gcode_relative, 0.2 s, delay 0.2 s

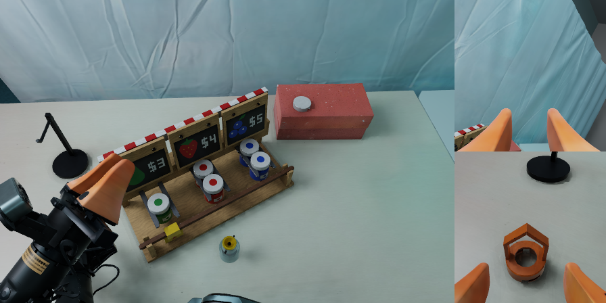R 264 264 63, 78 38 -50, 44 -90 0, 61. L 243 86 376, 73 -59 34, -68 -57 46, 29. Camera -13 -46 746, 59 -3 -80, -5 -100 0

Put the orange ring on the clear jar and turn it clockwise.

T1 G91 G1 X6.1 Y3.2 Z-4.8 A-0.2 B-0.1 C0.0 S61.9
T2 G91 G1 X0.0 Y0.0 Z0.0 A0.0 B0.0 C0.0 S29.9
